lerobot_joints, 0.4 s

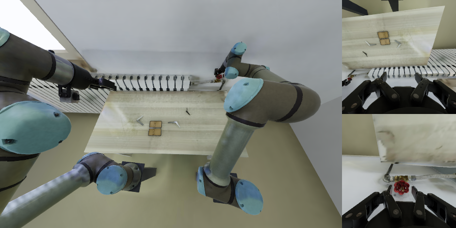R joints 78 -50 72 -134 -89 -14, 839 -336 145, 37 -4 -93, -4 100 -6, 63. L joints 72 -126 111 -103 -83 -15, 375 355 434, 47 -2 -88, 3 100 -1, 88. Camera 79 9 770, 47 8 -88, 9 -99 -4
{"right_j1.pos": 78.1, "right_j2.pos": -49.7, "right_j3.pos": 72.0, "right_j4.pos": -134.3, "right_j5.pos": -88.7, "right_j6.pos": -13.6, "right_grip.pos": 71, "left_j1.pos": 71.5, "left_j2.pos": -125.9, "left_j3.pos": 111.3, "left_j4.pos": -103.0, "left_j5.pos": -83.0, "left_j6.pos": -14.6, "left_grip.pos": 100}

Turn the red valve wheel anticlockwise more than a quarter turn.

{"right_j1.pos": 78.2, "right_j2.pos": -48.6, "right_j3.pos": 71.8, "right_j4.pos": -135.3, "right_j5.pos": -88.7, "right_j6.pos": -13.5, "right_grip.pos": 71, "left_j1.pos": 71.5, "left_j2.pos": -125.9, "left_j3.pos": 111.3, "left_j4.pos": -103.0, "left_j5.pos": -83.0, "left_j6.pos": -14.6, "left_grip.pos": 100}
